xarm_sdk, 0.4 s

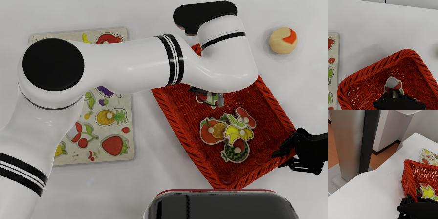R 174 -174 80, -19 72 -67, 81 51 31, 14. L 312 -40 59, 0 -2 -100, 4 -100 2, 11. Camera 139 39 851, 17 2 -99, 1 -100 -2
right.set_servo_cartesian([173.7, -174.0, 79.7, 155.3, -42.6, 139.4])
right.set_gripper_position(192)
left.set_servo_cartesian([311.6, -39.7, 58.5, 179.1, -0.1, 2.5])
left.set_gripper_position(157)

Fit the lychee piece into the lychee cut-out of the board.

right.set_servo_cartesian([173.8, -174.0, 79.8, 155.2, -42.5, 139.5])
right.set_gripper_position(140)
left.set_servo_cartesian([303.1, -2.4, 126.0, 179.1, 0.0, 16.2])
left.set_gripper_position(0)
